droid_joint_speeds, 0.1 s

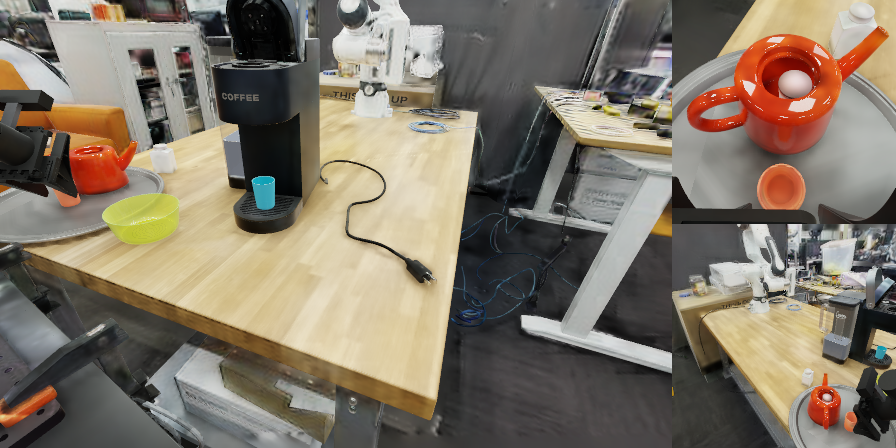R joints 49 116 61 9 14 13, 327 324 39, 63 34 -70, 49 -87 2, 58. Camera 130 -445 323, 73 46 -51, 54 -84 2

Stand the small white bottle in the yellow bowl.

[-0.17, -0.29, 0.30, -0.47, -0.09, -0.09, 0.12]
